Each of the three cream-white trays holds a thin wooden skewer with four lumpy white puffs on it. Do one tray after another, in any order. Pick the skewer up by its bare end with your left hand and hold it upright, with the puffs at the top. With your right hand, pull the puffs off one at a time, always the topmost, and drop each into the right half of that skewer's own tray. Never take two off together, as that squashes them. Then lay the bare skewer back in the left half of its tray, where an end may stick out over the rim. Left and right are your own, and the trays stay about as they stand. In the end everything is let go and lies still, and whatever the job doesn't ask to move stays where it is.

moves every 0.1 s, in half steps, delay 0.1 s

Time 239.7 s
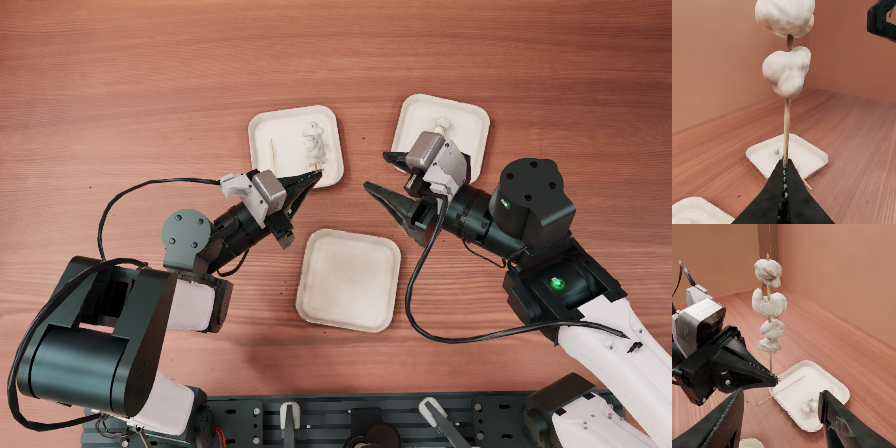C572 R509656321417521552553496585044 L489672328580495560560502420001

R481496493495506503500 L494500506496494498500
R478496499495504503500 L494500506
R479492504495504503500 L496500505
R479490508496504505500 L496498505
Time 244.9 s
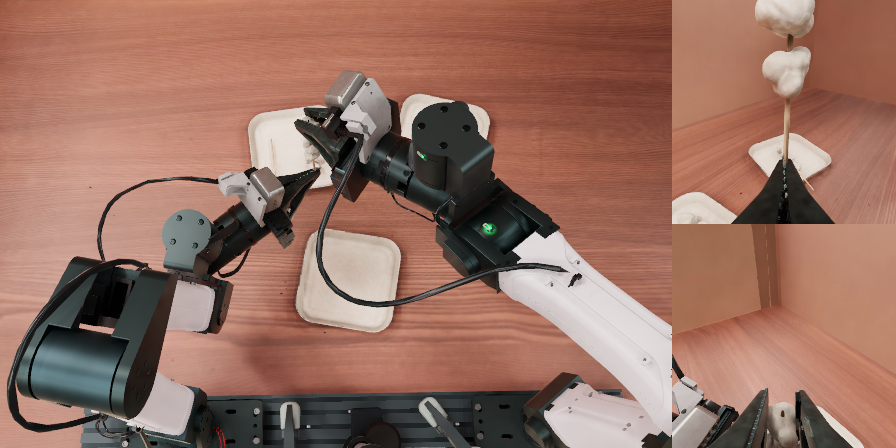C572 R488644332418518554555498584017 L488673329578495562562500422001

R503506501499500498495
R503506501499500498495
R503506501
R503506501
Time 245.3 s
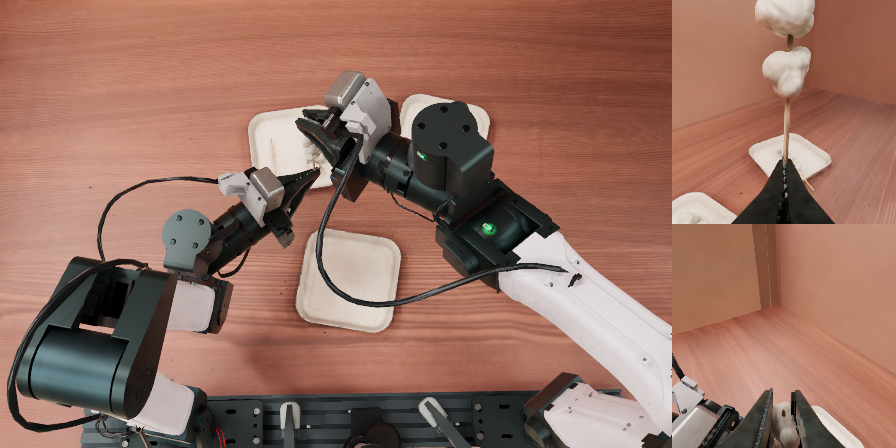C572 R488644332418518554555498584013 L488673329578495562562500422001

R503506501
R504486500499500498509
R506468499
R506444499
R504424500505500504500
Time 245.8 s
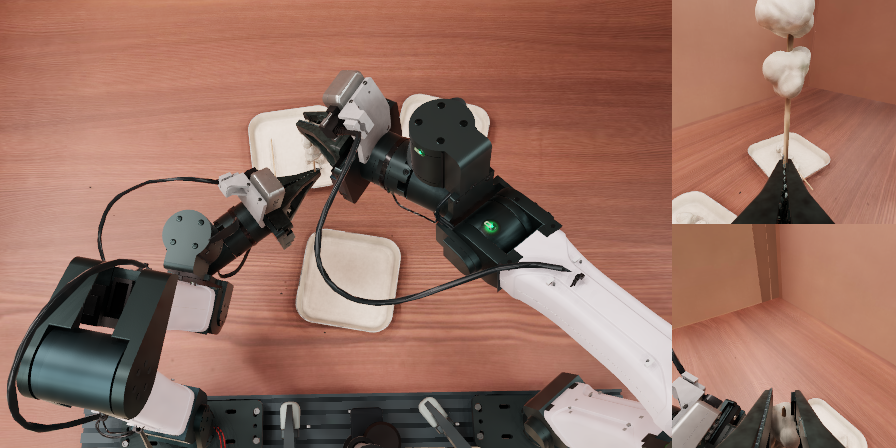C572 R489645332418523553554500584013 L488673329578495562562500422001

R504412500509500506500
R504402502512500509500
R507404500514500510500
R511406498514500510500 L501504502
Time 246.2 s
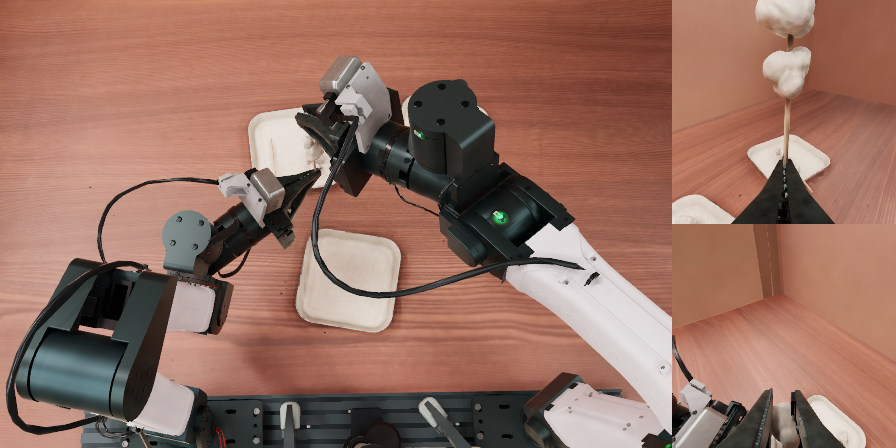C572 R489638331419525552554501584013 L489672329578495562562500422001

R523426488510500508500 L501504502
R537444480508500505500 L501504502
R556458468507500503500 L499504503
R567468456506500501500 L499504503
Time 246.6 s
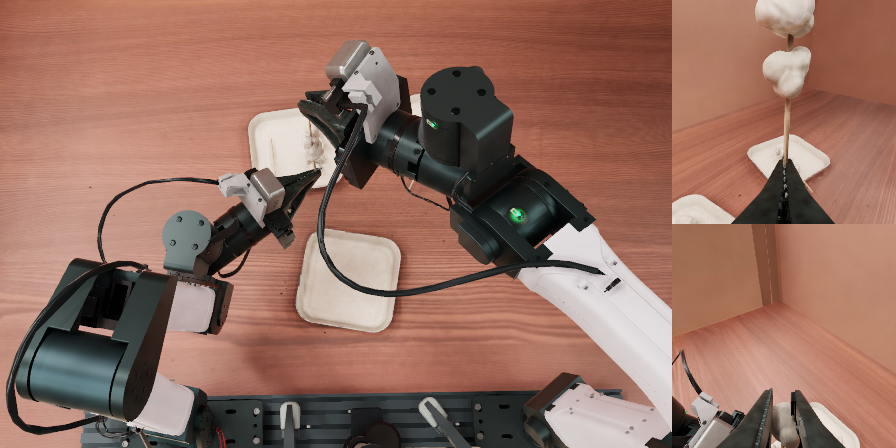C572 R492631330419524554555501583013 L489672329578495562562500422001

R560504456502498496500 L499504503
R545548463496496490500 L501504502
R527580476494496487500 L499504503
R521590480493496485500 L499504503
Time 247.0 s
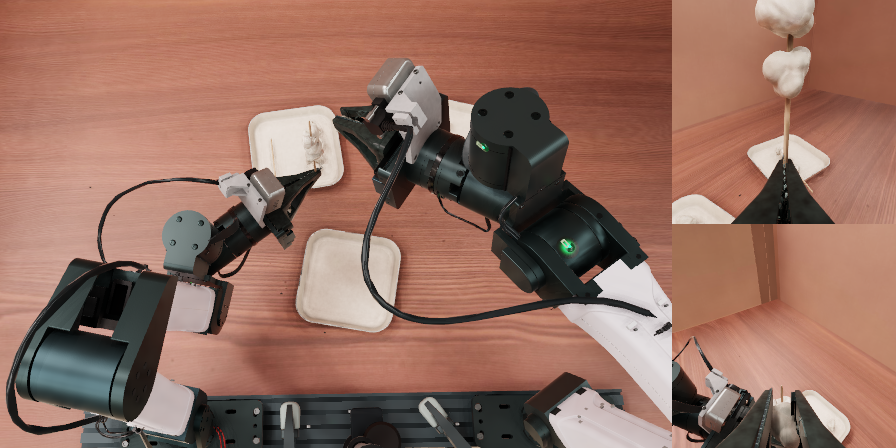C572 R500633325420526554556500583013 L489672329578495562562500422001

R519584481494498487500 L499504503
R520574483497498488500 L501504502
R520572483498498489500 L501504502
R521574485498500489500 L499504503
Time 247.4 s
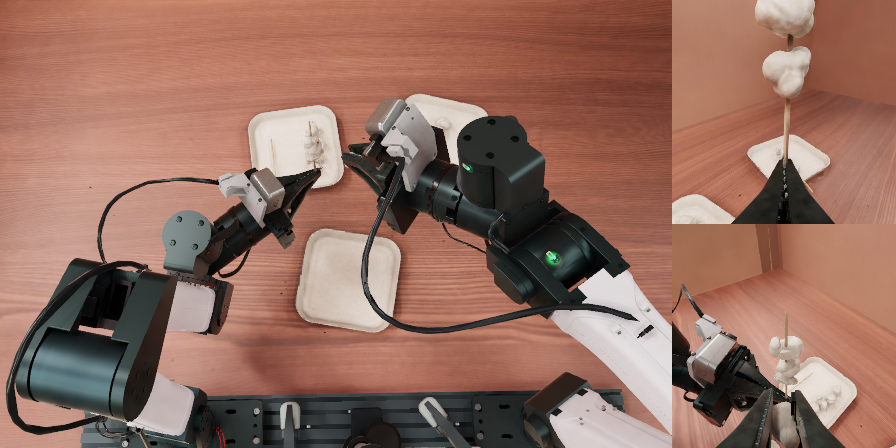C572 R502648322422536551555501584013 L489672329578495562562500422001

R522578486497500488500 L499504503
R522578486497500488500
R521578489497500488500
R521578489497500488500
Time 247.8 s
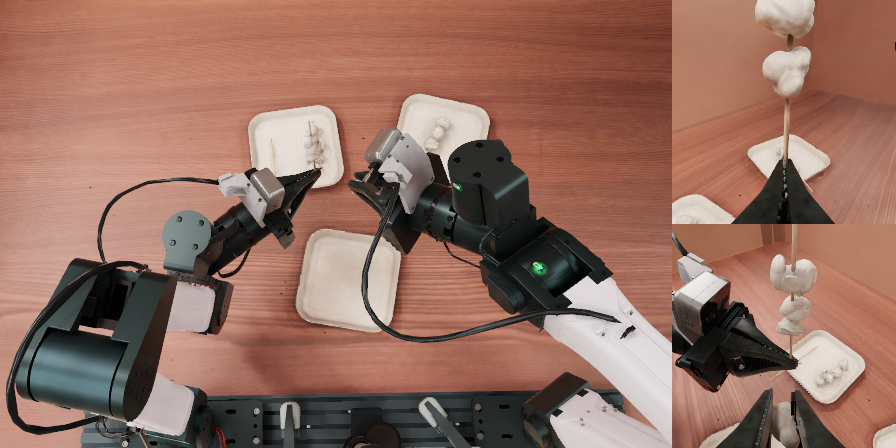C572 R504662319424544548553501585013 L489672329578495562562500422001

R521580489497502488500
R521584489496502486500
R523588491493502485500
R520592490493502485500
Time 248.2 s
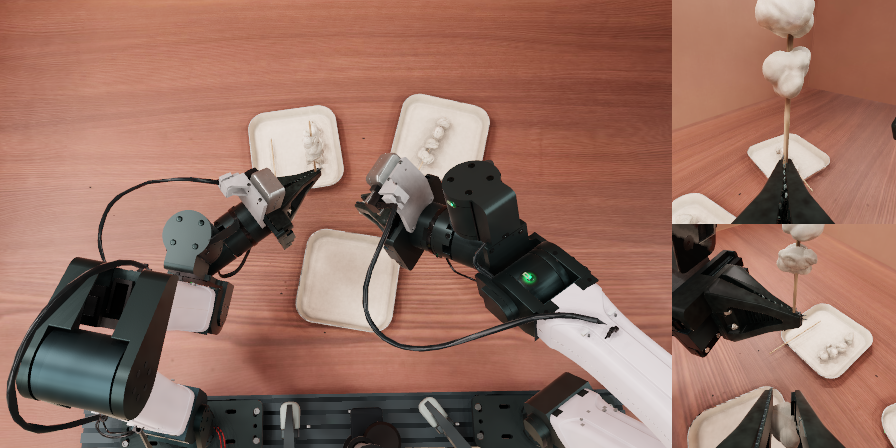C572 R507676317427551546553500585013 L489673329578495562562500422001

R521594489493500485500
R522594486492500484500
R520594487492500484500
R521592489493502485500
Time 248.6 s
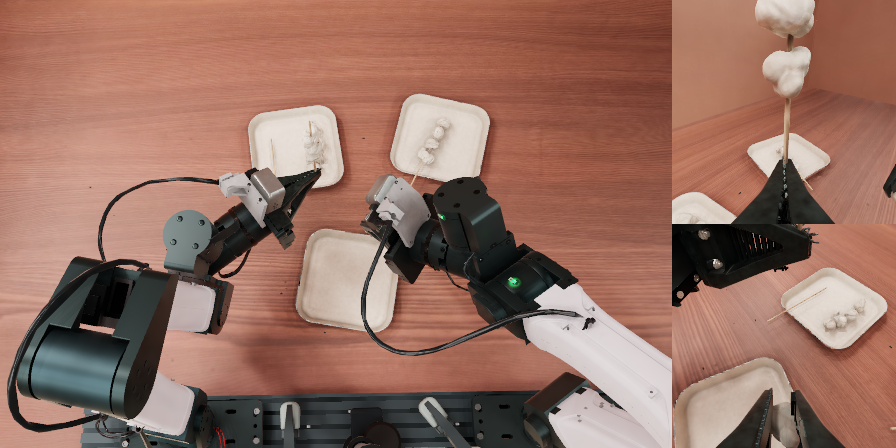C572 R508688315430557544553501585013 L489673329578495562562500422001

R522594486492502484500
R523594484492500484500
R521590485493500485500
R521586485494500487500
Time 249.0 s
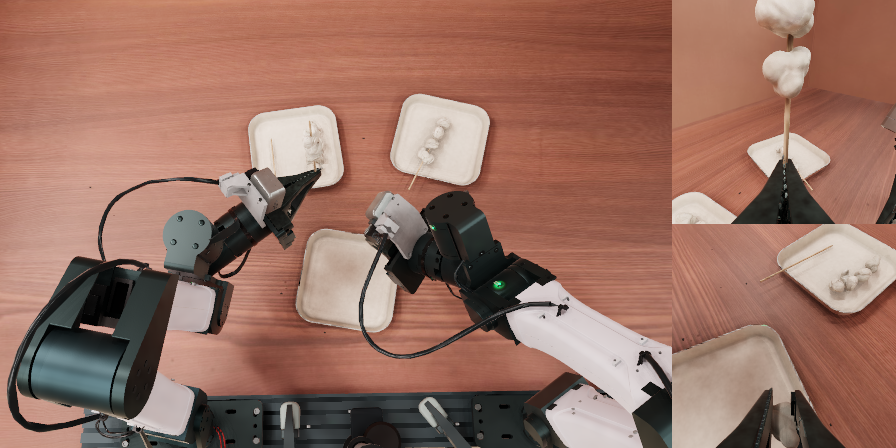C572 R511703314435564541554500584013 L489673329578495562562500422001

R519576486495500489500
R518568487497500492500
R514544489500500496524
R513528487498500497524
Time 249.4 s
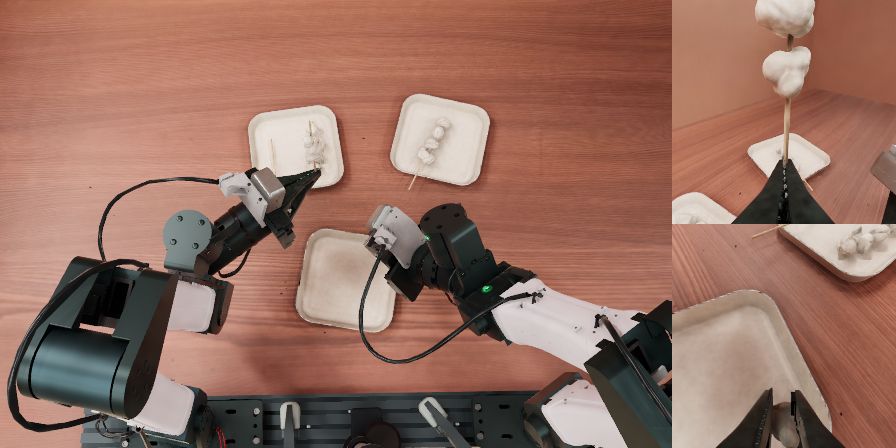C572 R512713313438567541554499584019 L489673329578495562562500422001

R511512491499500498512
R507510493
R507510493
R509510492
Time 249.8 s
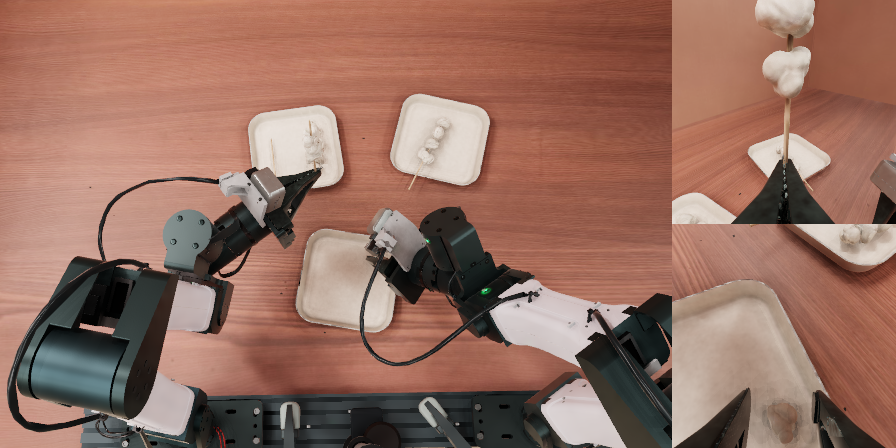C572 R513714312438567541554499584036 L489673329578495562562500422001

R498462501507500507508
R490414511513500518508
R480368522521500530500
R468342532526498538500
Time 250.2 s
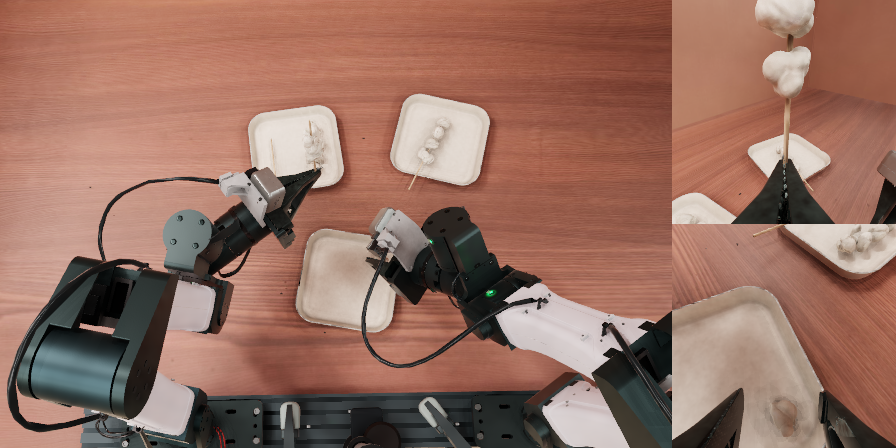C572 R513709312436565542554498584044 L489673329578495562562500422001

R463336532524498539500
R467338530520498540500
R470338528520500540500
R472338527520500540500
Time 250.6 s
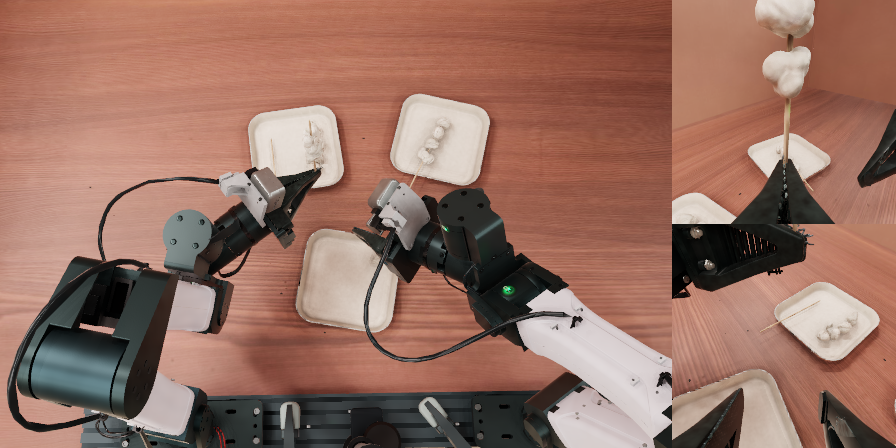C572 R506682319425543550554496584044 L489673329578495562562500422001

R467340527519498538500
R464342529519498538500
R460372527514498531500
R460412527508498521500
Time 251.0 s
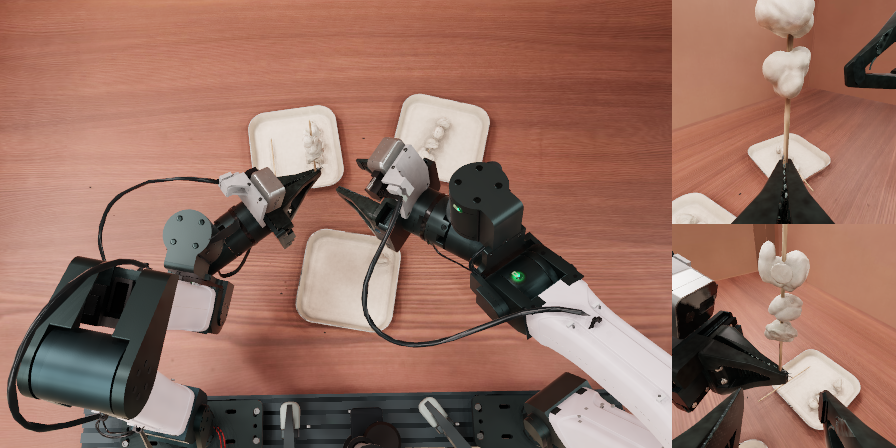C572 R501662324420526554555496583044 L489673329578495562562500422001

R462454519500498512500
R465468515500498507500
R470466512501498506500
R472466515503500505500
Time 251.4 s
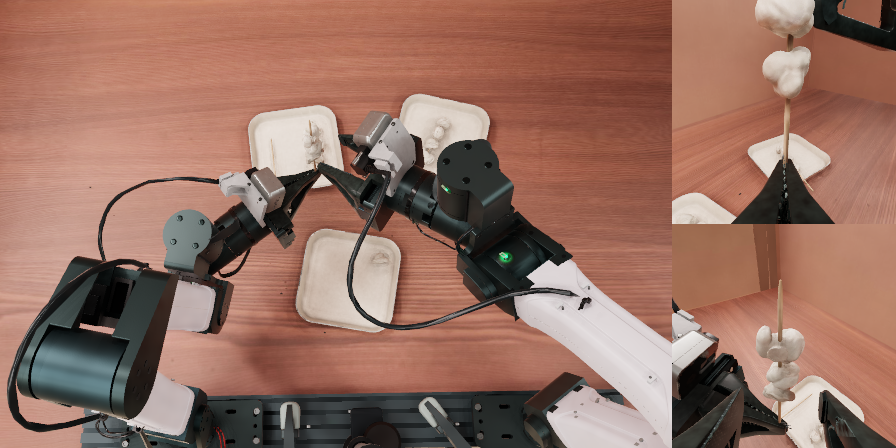C572 R496656328418521554555498584044 L489673329578495562562500422001

R475470513
R477476512
R480478510
R482478509500500504495
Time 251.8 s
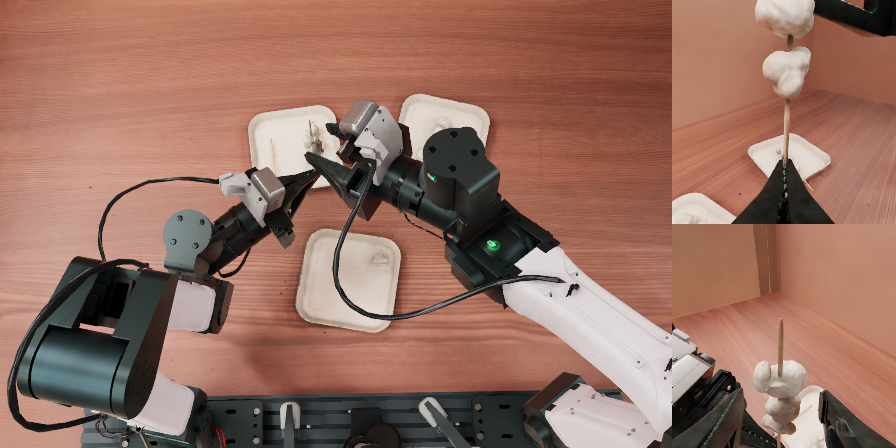C572 R492654330418521554554498584044 L489673329578495562562500422001

R482476509500500504495
R481478507500500504495
R484478505
R488482503
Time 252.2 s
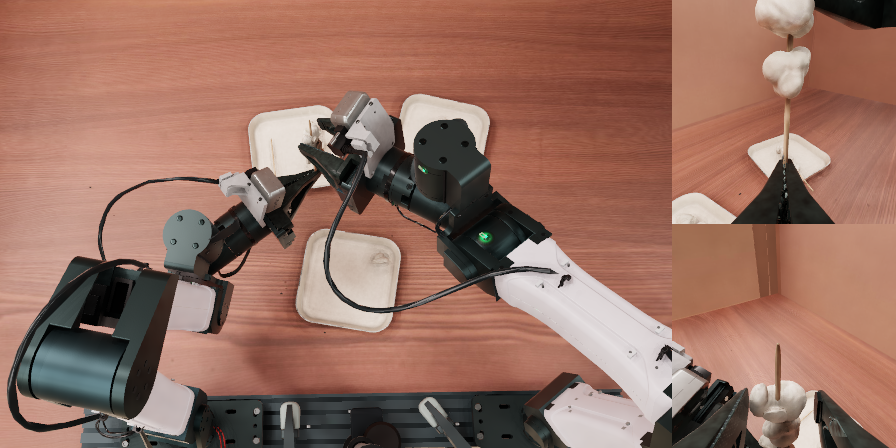C572 R490653331418521554554498584038 L489673329578495562562500422001

R491482501
R493484500
R493482500
R493482500
R493482500
R494482499
R494482499
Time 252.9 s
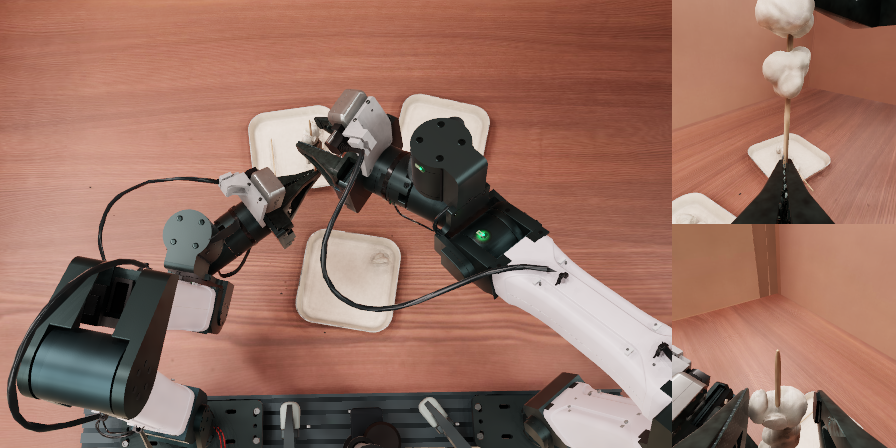C572 R489652332418520554554498584038 L489673329578495562562500422001

R496486500
R496488500
R496488500
R497488499
R497488499
R497492499
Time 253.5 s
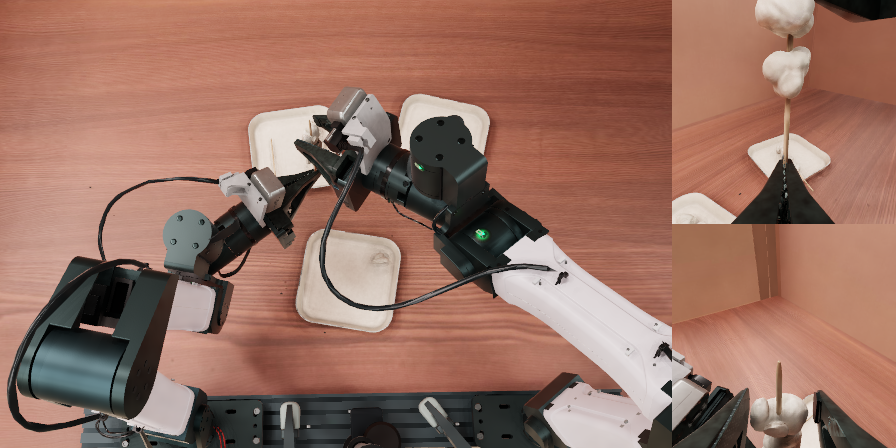C572 R489652332418520554554498584038 L489673329578495562562500422001

R497492499
R497492499
R497492499
R497494499
R497494499
R499496498
R499496498
R499496498
R500496500
R500496500
R500496500
R502492496
R506488494
R506488494501500502495
R504484495502500503495
R504482495504500502495
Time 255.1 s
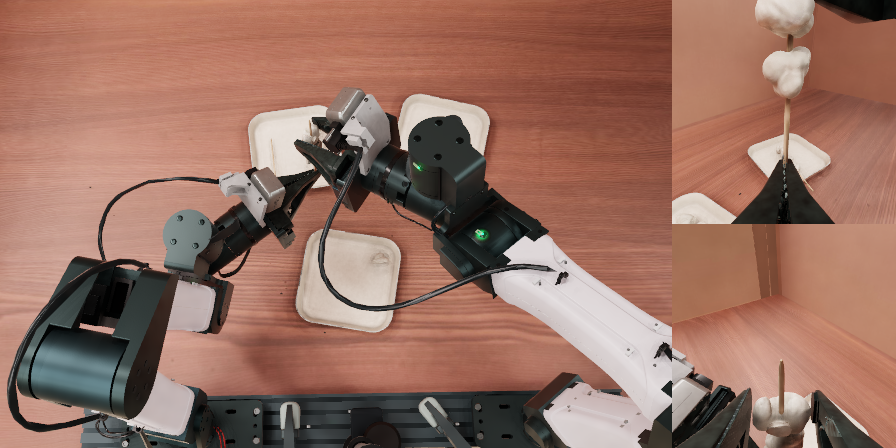C572 R489652332418521553554499584034 L489673329578495562562500422001

R504482495504500502495
R504482495504500502495
R504482495504500502495
R504482495504500502495
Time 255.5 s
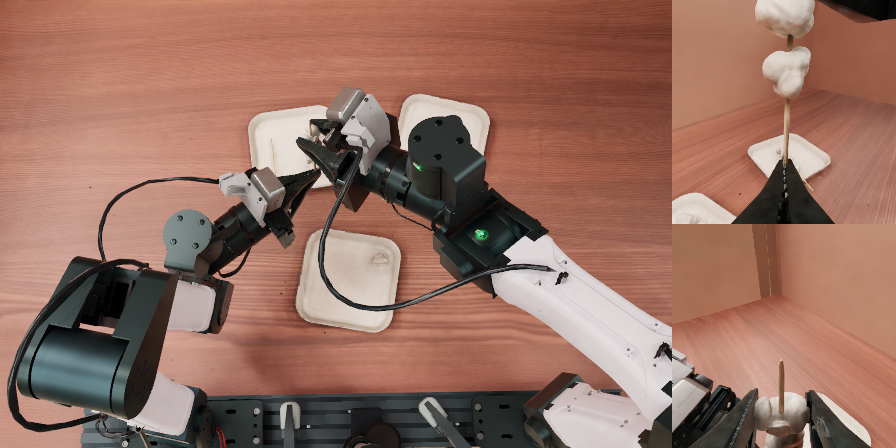C572 R489652332418521553554499584027 L489673329578495562562500422001

R504482495504500502495
R505482497504500502495
R505484497504500502495
R503486498504500502495
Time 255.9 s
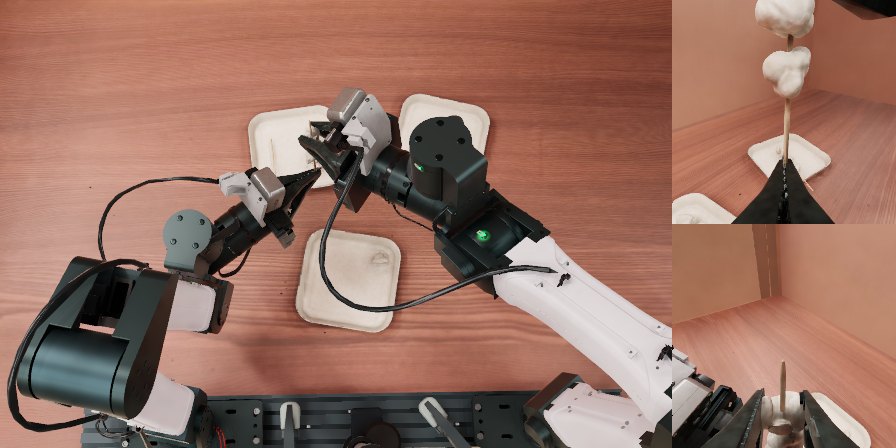C572 R489652331418521554555499584021 L489673329578495562562500422001

R502488499504500502495
R502488499504500502495
R502490499503500501509
R505458497
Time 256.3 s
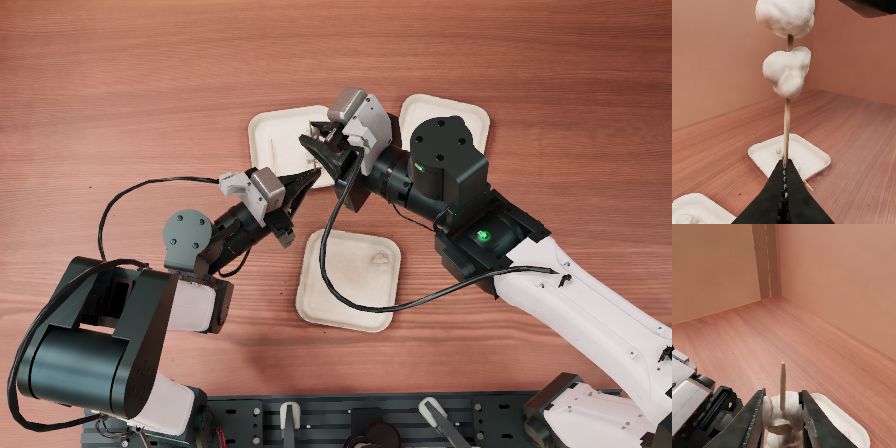C572 R489651331418520554555499584020 L489673329578495562562500422001

R507428496
R507398496506500506500
R505378497510500508500
R506378499514500510500 L499506498
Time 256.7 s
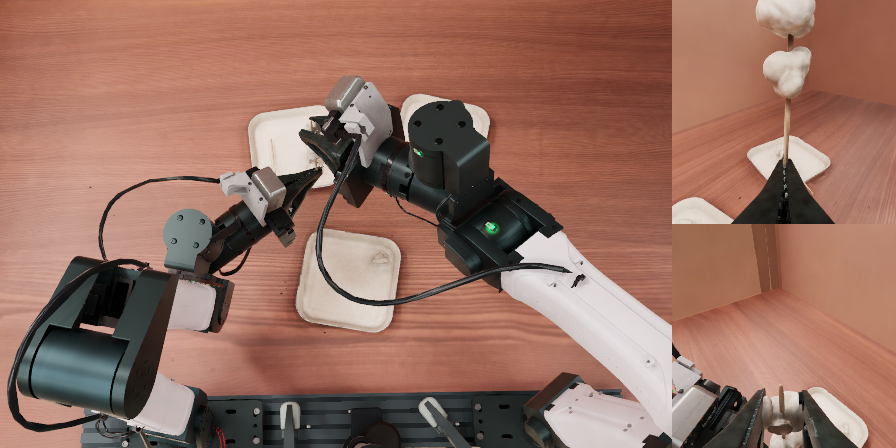C572 R490647331419527553555501584021 L489672329579494561562501421001

R506380499515500512500 L498508497
R510390494516500514500 L498508497
R514400492515500512500 L498508497
R526444484506500506500 L498504497
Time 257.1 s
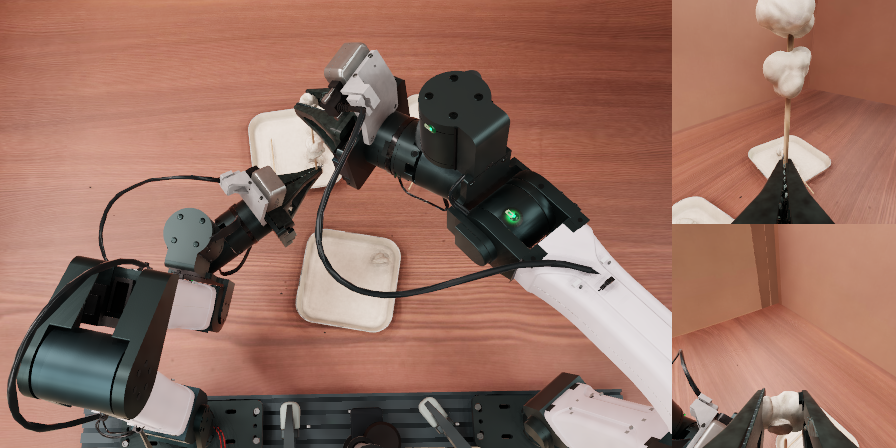C572 R490631331418521554555499584021 L489672329578495562562501422001

R531480486 L500504496
R546504476497500495500 L500504496
R560514468496498493500 L498504497
R556544468494498490500 L500504496
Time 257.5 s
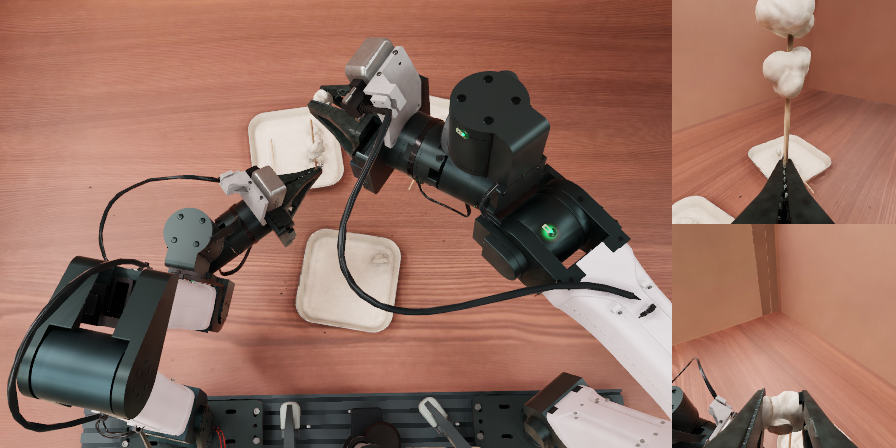C572 R495624326419520555556499583021 L489672330578495562562500422001

R540584473491496485500 L500504496
R520616483487496480500 L500504496
R514626489485498479500 L500504496
R513622487487498480500 L500504496
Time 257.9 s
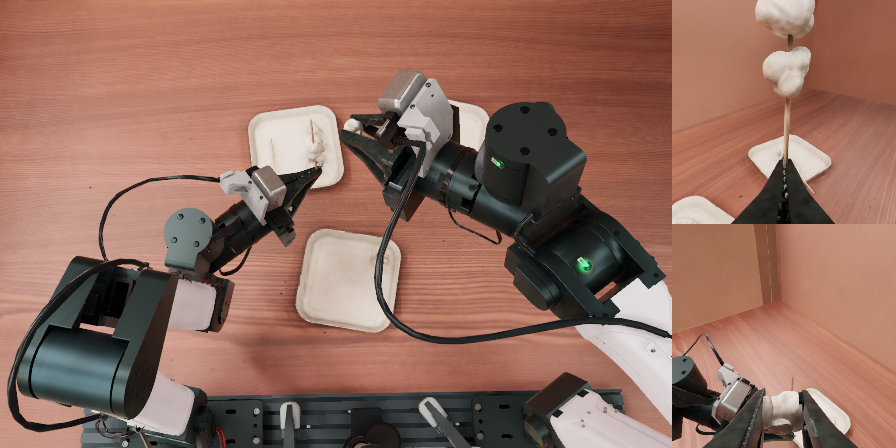C572 R502634321420526553555499583021 L489672330578495562562500422001

R515616486488498481500 L500504496
R515612486491498482500 L500502496
R515612486491500482500
R515614486491500482500
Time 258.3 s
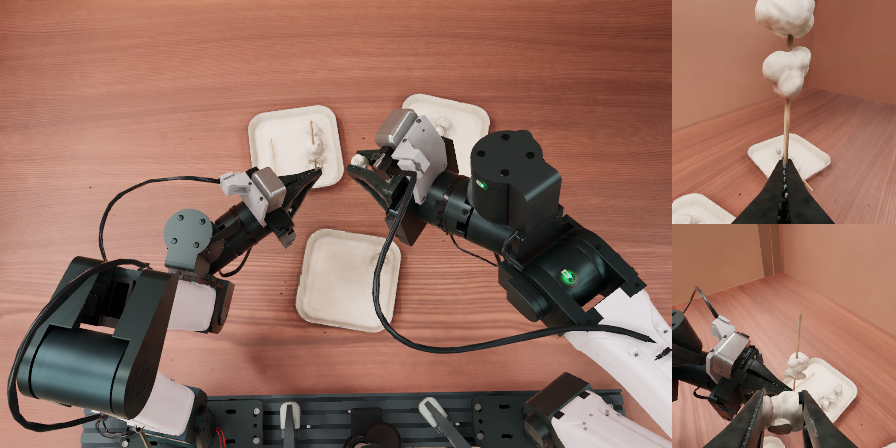C572 R504646318421534551555500584021 L489673329578495562562500422001

R514614484491500482500
R515614482490498480500
R513614480490498480500
R512612478491498482500
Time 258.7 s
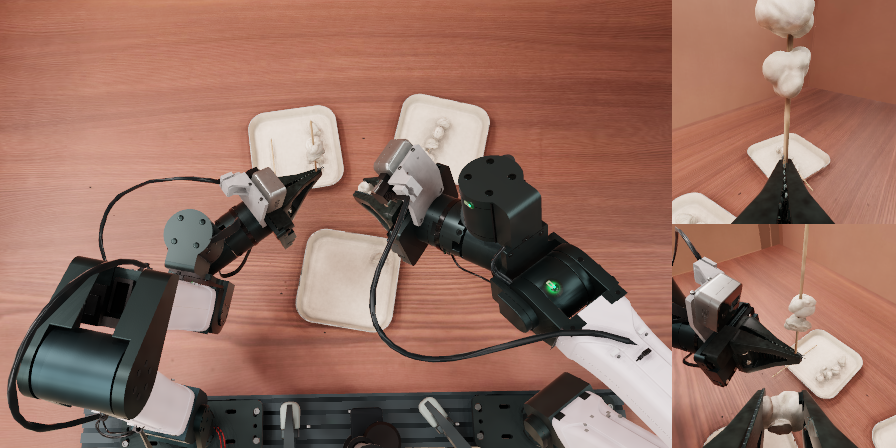C572 R506661316424542550555500583021 L489673329578495562562500422001

R513612475491498482500
R516614476490498480500
R516614476490498480500
R516616476489498479500
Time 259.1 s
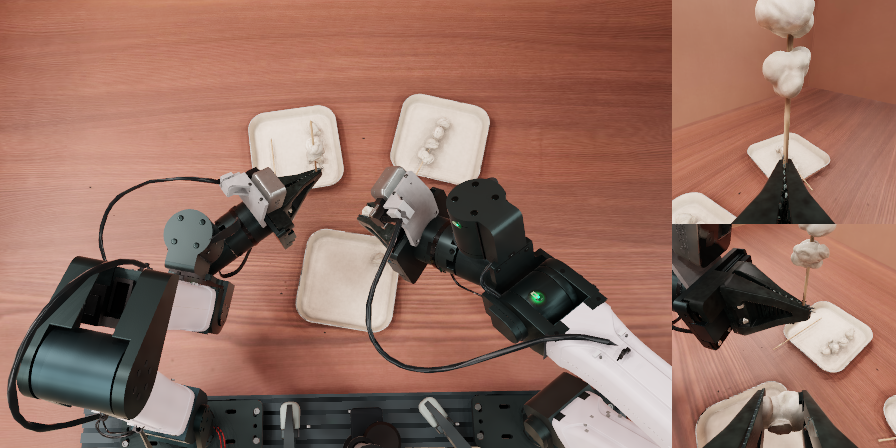C572 R507674313427549548555500583021 L489673329578495562562500422001

R518624475486498478500
R519626474486498478500
R518626472486498478500
R519626470486498478500
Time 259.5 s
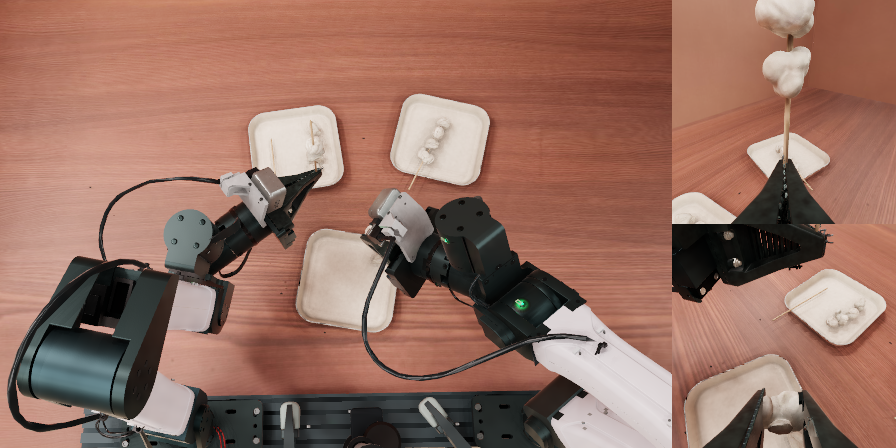C572 R509687311431555546555499583021 L489673329578495562562500422001

R522626470485498476500
R525622468486498478500
R525616468487498480500
R523606469489496483500
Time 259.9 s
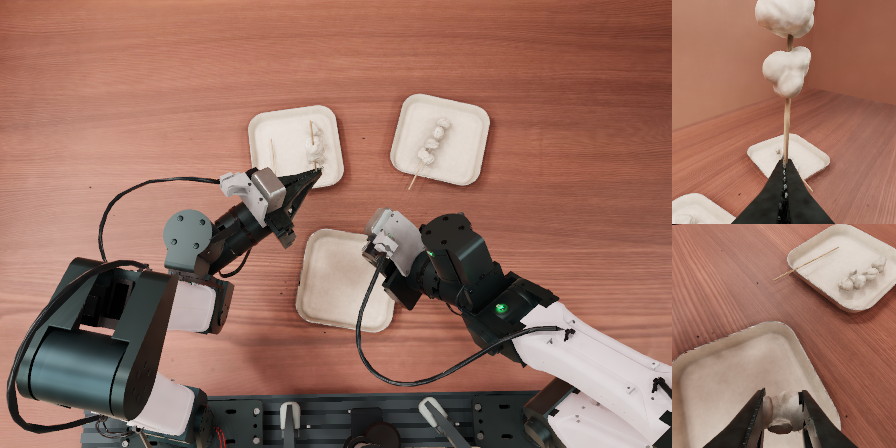C572 R510703308435562544555499583021 L489672329578495562562500422001

R523598469492496486500
R521574473493496488517
R521556473491498489517
R519540477492498491509
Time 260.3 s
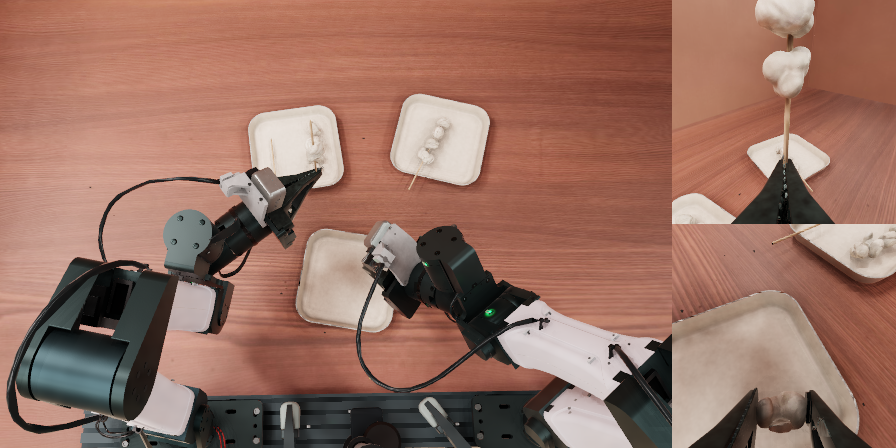C572 R511710307437564543555499583033 L489672329578495562562500422001

R517536478495496491500
R517536478494496490500
R517536478492496491500
R509492492499496503507
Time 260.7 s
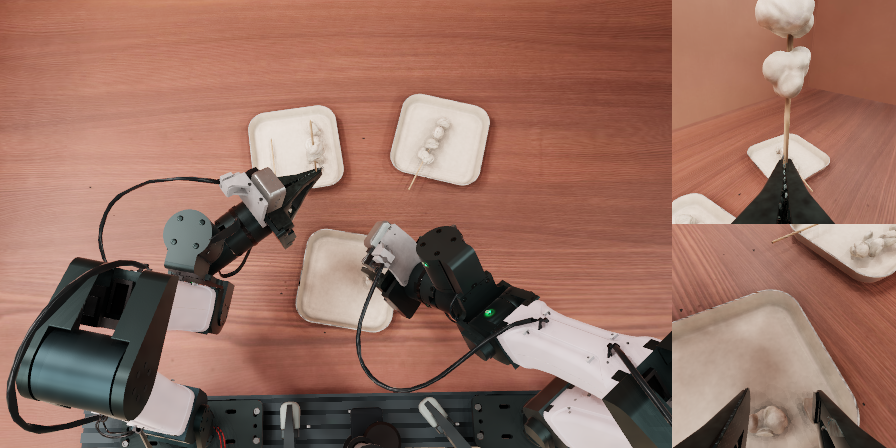C572 R511710307437564543555499583037 L489672329578495562562500422001

R500446507508496514507
R489402523517498524500
R480378536520498532500
R478376540520496532500
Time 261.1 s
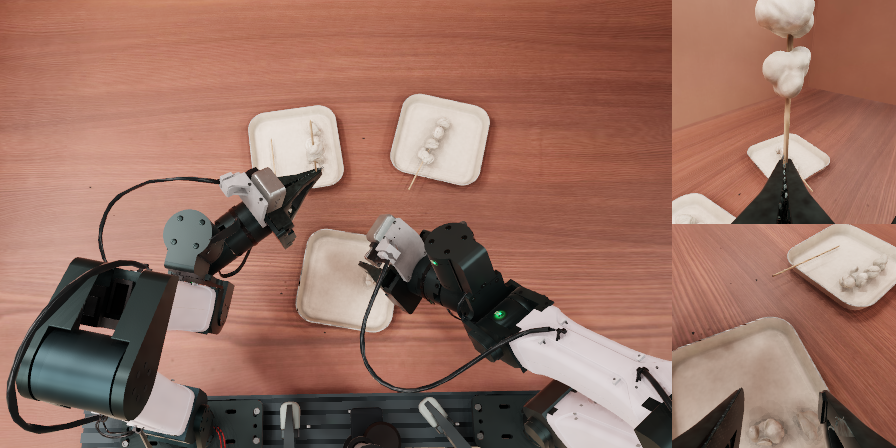C572 R509700309432556547555497583043 L489672329578495562562500422001

R481380538516496533500
R480380536516496533500
R480378536516496533500
R472382538514496531500
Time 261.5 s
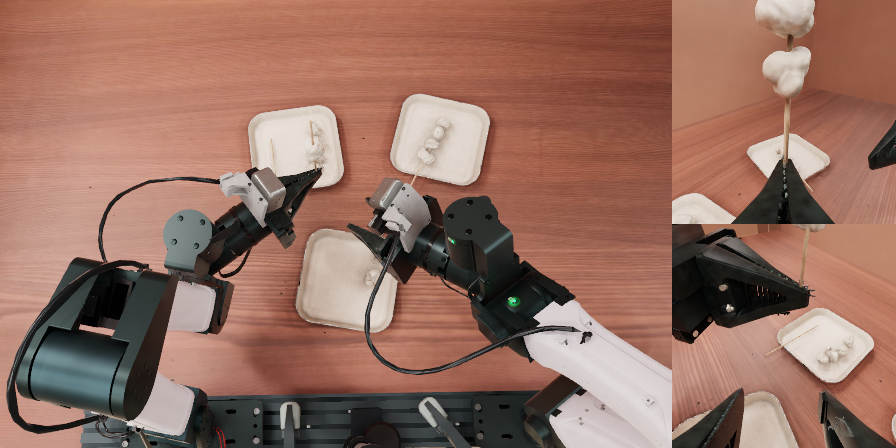C572 R505678317423536553555496583043 L489672329578495562562500422001

R467390542513498529500
R467428537505498520500
R467470534496498509500
R472498527492498503500
